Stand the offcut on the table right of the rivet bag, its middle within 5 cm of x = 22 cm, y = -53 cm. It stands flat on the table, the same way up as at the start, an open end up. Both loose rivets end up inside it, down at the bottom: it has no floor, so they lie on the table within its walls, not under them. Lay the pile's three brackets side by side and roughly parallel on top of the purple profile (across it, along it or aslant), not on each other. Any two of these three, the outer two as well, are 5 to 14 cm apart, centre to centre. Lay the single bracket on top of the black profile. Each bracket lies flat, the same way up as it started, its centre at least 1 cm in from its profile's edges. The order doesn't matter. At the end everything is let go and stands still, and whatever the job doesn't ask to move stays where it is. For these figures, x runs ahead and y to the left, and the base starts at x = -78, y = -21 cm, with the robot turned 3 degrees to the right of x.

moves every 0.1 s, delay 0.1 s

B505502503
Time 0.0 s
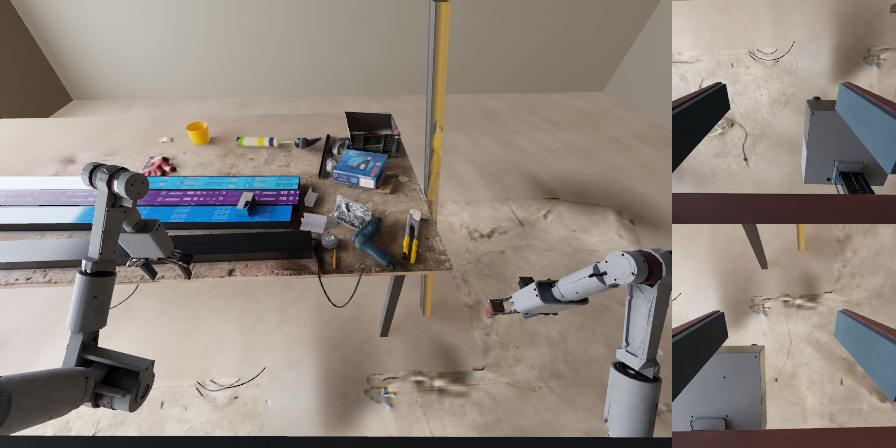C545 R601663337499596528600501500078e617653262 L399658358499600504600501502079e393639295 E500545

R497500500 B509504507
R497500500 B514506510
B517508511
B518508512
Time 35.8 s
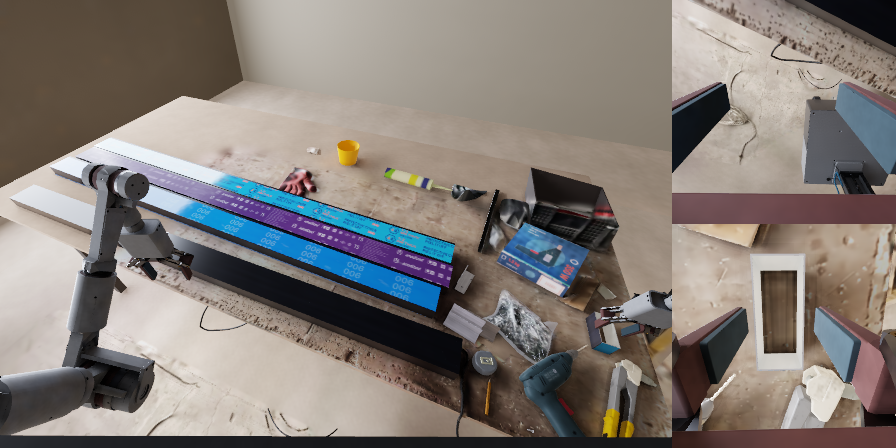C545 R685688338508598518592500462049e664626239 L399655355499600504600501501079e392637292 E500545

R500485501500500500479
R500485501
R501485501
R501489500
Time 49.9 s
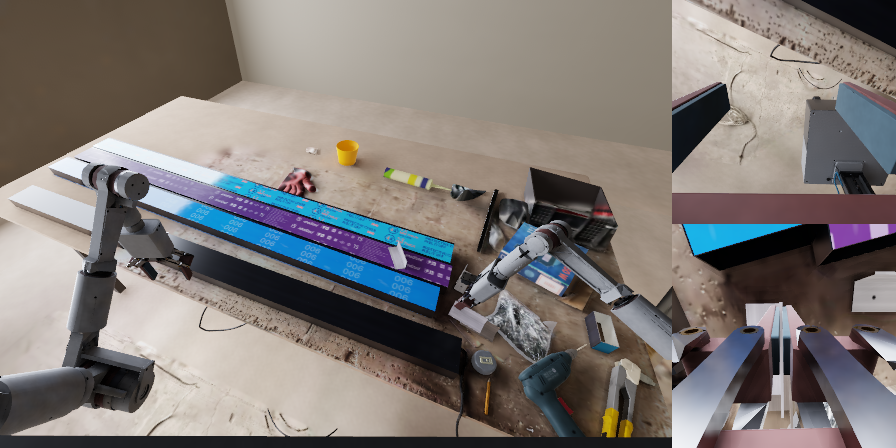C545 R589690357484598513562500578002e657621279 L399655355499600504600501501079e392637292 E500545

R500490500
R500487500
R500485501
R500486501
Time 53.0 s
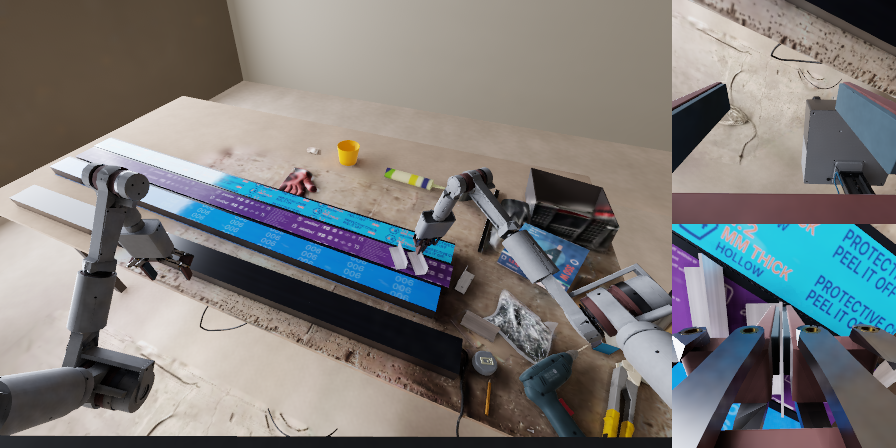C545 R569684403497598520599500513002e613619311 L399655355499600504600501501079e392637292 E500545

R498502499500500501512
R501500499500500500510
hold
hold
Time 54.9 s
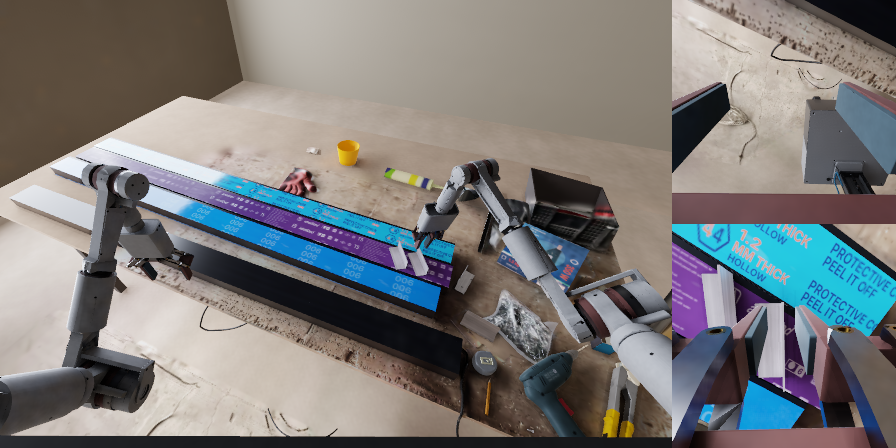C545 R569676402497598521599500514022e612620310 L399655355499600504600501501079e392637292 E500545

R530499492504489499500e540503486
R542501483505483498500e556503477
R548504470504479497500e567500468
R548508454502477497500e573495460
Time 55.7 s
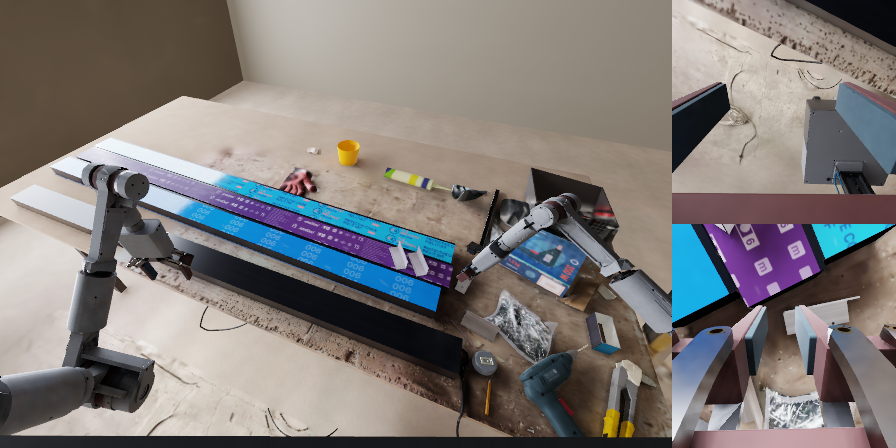C545 R596680371486597521574496567022e656616284 L399655355499600504600501501079e392637292 E500545

R519510438495485499500e534484464
R512506461497492500500e520490477
R506503485e508496491
R502501497
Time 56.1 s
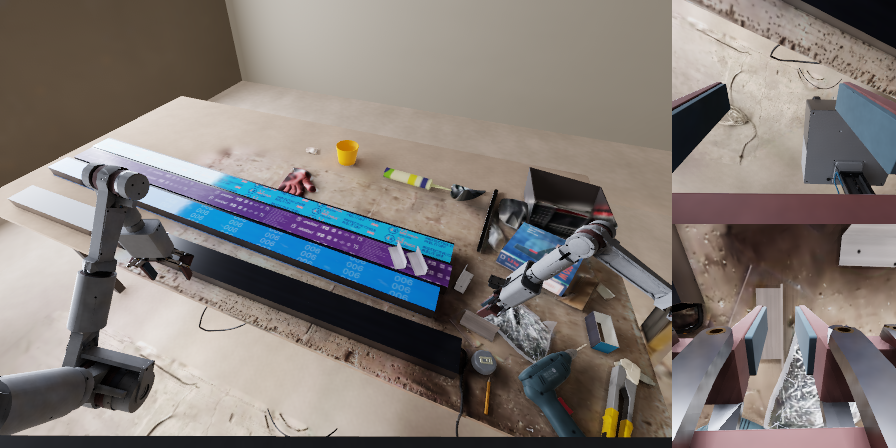C545 R602683349483598512560500580022e669611271 L399655355499600504600501501079e392637292 E500545

hold
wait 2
R500506501
R499512502
R499514501
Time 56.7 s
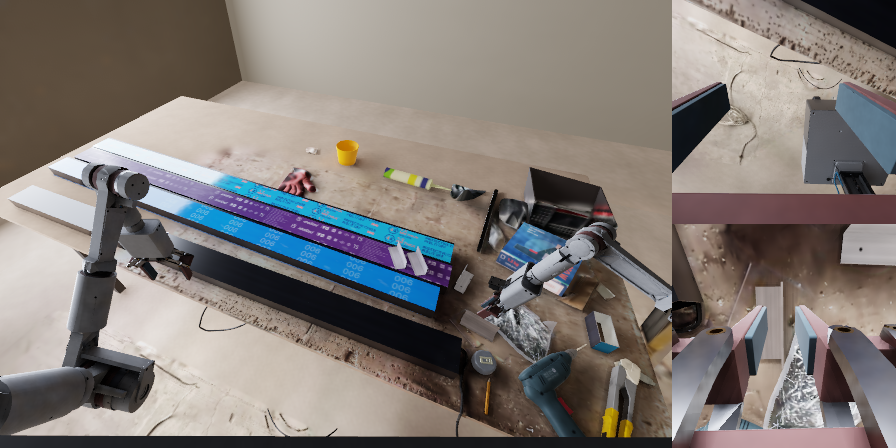C545 R602685349483598512560500580022e670611271 L399655355499600504600501501079e392637292 E500545

R498514501
R499510500
R499510500
R498513502
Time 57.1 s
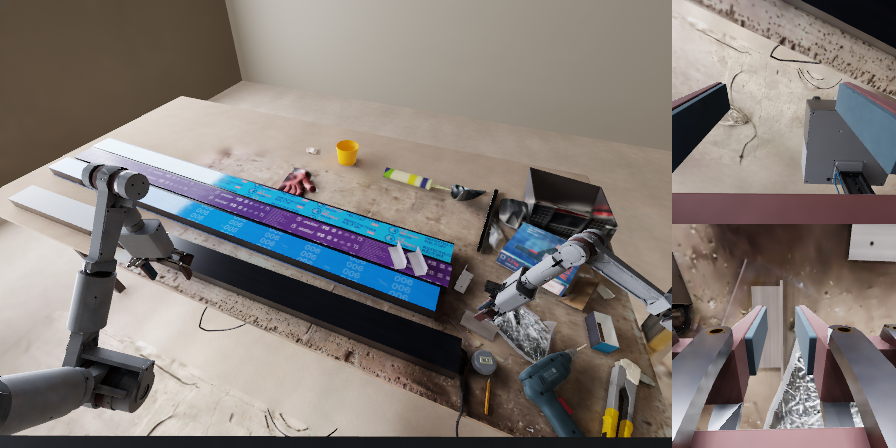C545 R601690350483598512560500580022e668613270 L399655355499600504600501501079e392637292 E500545

R497515501e492510500
R497514501e492511499
R497509500
R499503499500500499477
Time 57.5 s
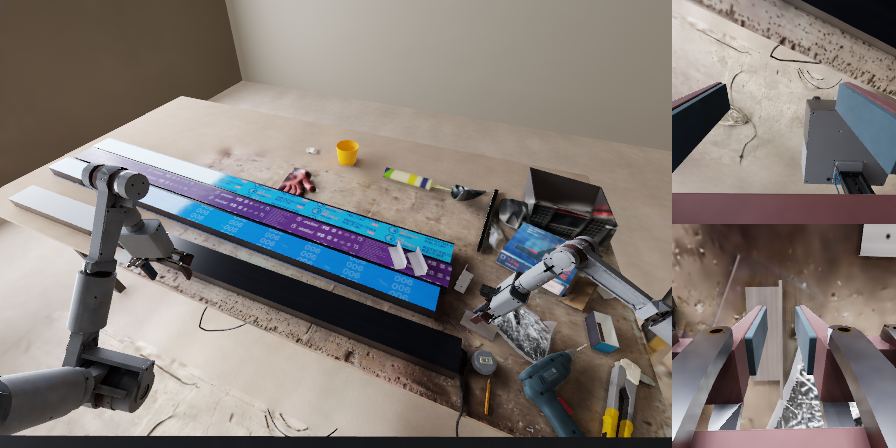C545 R601695350483598512560500580022e666616270 L399655355499600504600501501079e392637292 E500545

R500500500500500499477
R500500500500500500487
hold
hold
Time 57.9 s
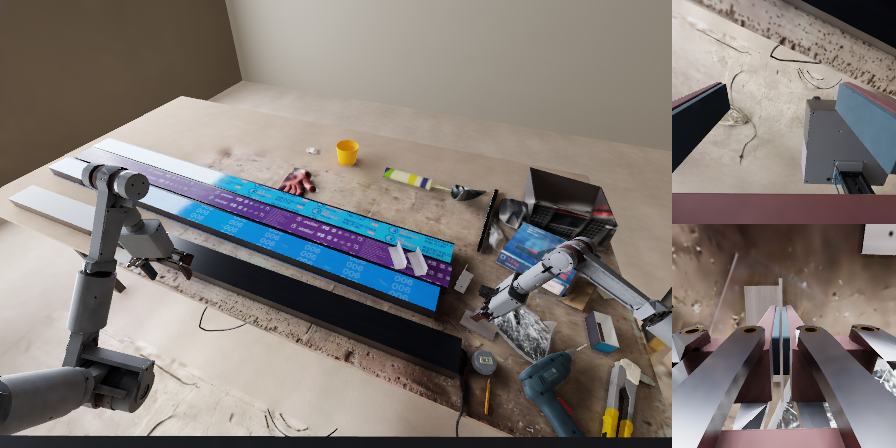C545 R601696350484598512560500580001e666616270 L399655355499600504600501501079e392637292 E500545

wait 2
R500494500
R500488500
R500485501
R500485501
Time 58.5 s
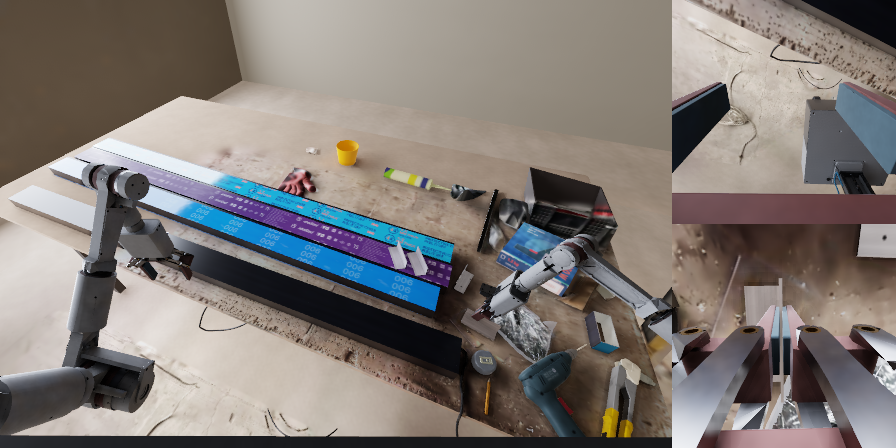C545 R601693350484598512560500580001e666616271 L399655355499600504600501501079e392637292 E500545

R500486501
R500490501
R500489500
R500487500
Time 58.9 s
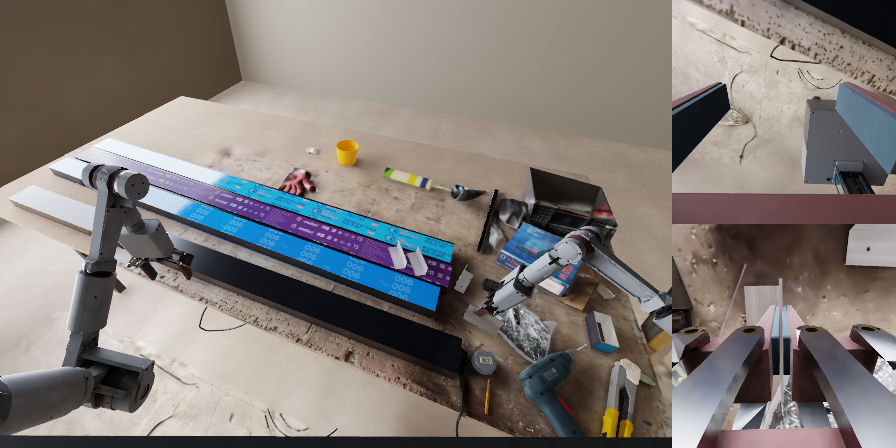C545 R601688350484598512560500580002e667614272 L399655355499600504600501501079e392637292 E500545

R500486501
R500485501
R500485501
R501490501
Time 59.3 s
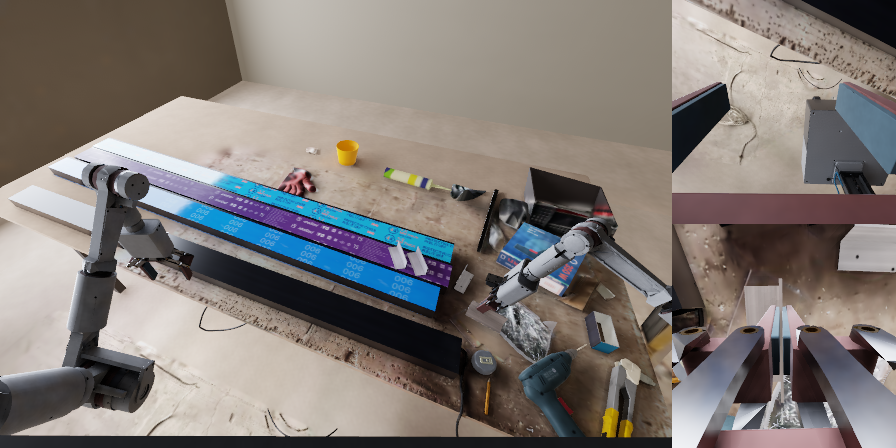C545 R601682350484598512560500580002e668613273 L399655355499600504600501501079e392637292 E500545

R501496500
hold
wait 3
R498499508500503500498e495503505
R495498528502509500498e484509516
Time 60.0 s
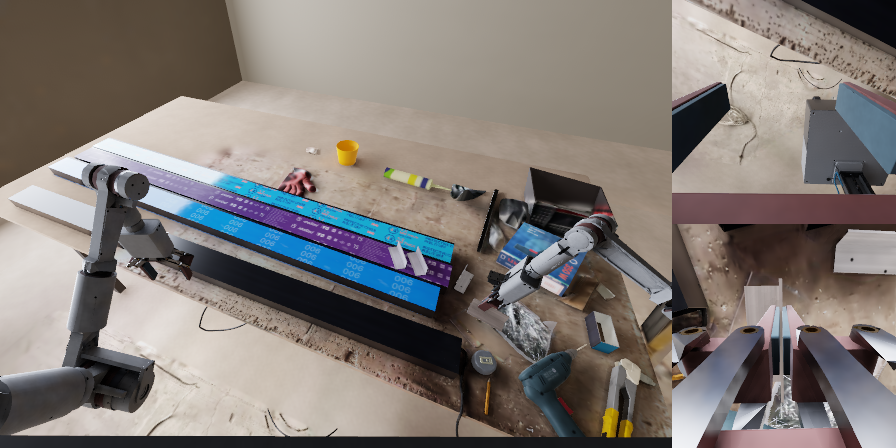C545 R601680350484598512560500580002e668612273 L399655355499600504600501501079e392637292 E500545

R490496552504517499498e469516528
R483495565504524500498e455521538
R475495567503529502498e444522541
R471499560501531503498e437520539
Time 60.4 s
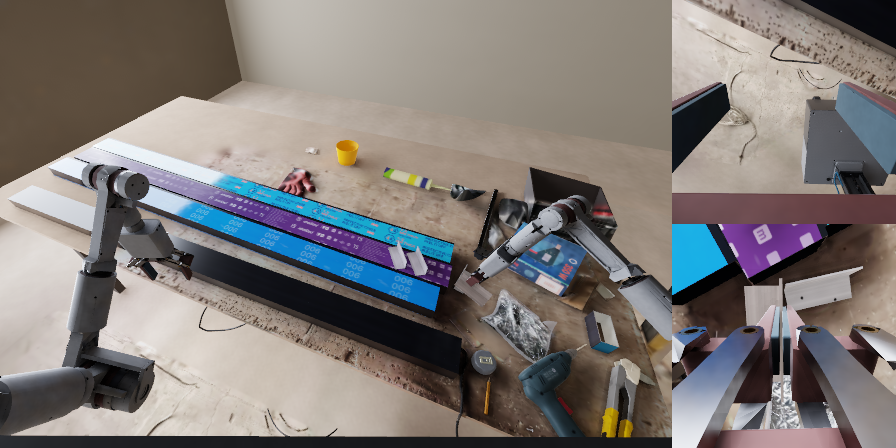C545 R597678373490597521581496558002e653619285 L399655355499600504600501501079e392637292 E500545

R468503547499529503498e435517534
R467506532497525503498e439512527
R470507519496519502498e450508520
R479505509497511502498e469504511
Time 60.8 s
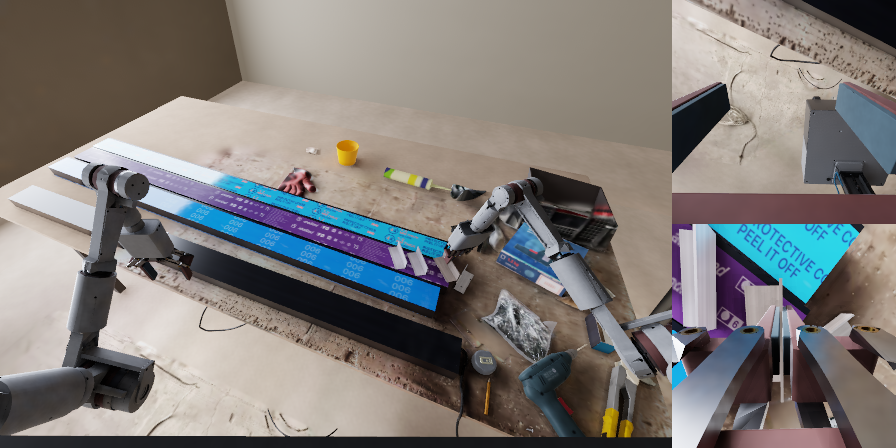C545 R586680391497598522598499520002e630625298 L399655355499600504600501501079e392637292 E500545

R490502503499504501498e488502503
R498500500
hold
hold
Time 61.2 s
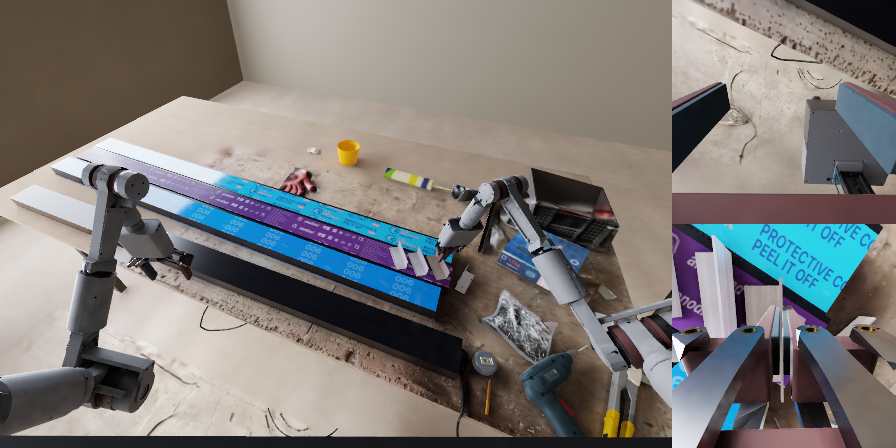C545 R583681392497598520599500513002e623626301 L399655355499600504600501501079e392637292 E500545

hold
R500506499
R500511499
R500511499
R500508499
R500505499
